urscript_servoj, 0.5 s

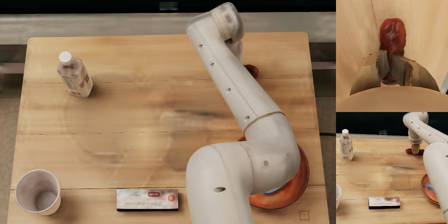R joints 11 80 25 18 -39 82 -61, 827 -192 25, 10 -26 -96, 99 -9 13, 39. Camera 145 -1 1326, 39 -1 -92, -2 -100 0
servoj([0.1835, 1.4042, 0.4435, 0.3154, -0.6826, 1.4273, -1.0639])
rq_move(186)

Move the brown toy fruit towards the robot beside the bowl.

servoj([0.1859, 1.3406, 0.4079, 0.3519, -0.6496, 1.4543, -1.0641])
rq_move(255)
